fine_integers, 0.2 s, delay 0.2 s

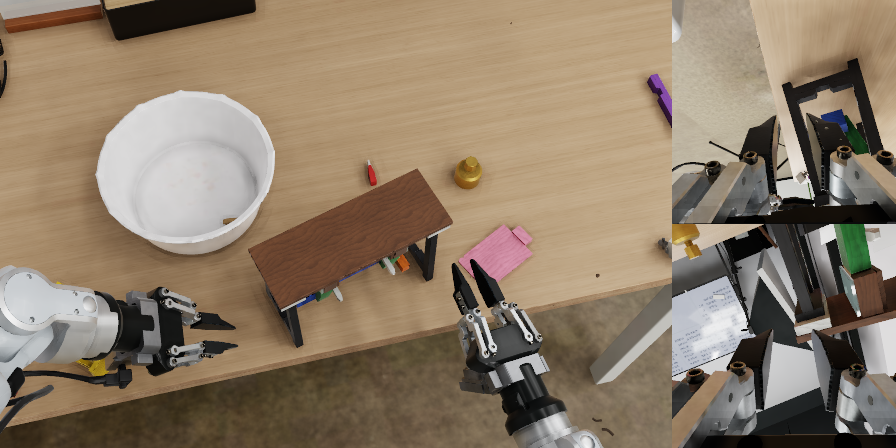R 520 -162 120, 99 12 6, -13 93 35, 27. L 519 124 88, 3 -66 -75, 99 -6 10, 22. Camera 181 80 1010, 44 -11 -89, -24 -97 0
51976,-16224,12016,1837,15164,3821,2739,51892,12410,8796,18678,16869,-5994,2182

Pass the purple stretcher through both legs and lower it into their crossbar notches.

52457,-24791,12457,7545,15505,6211,2728,51873,12383,8789,18671,16866,-5985,2187
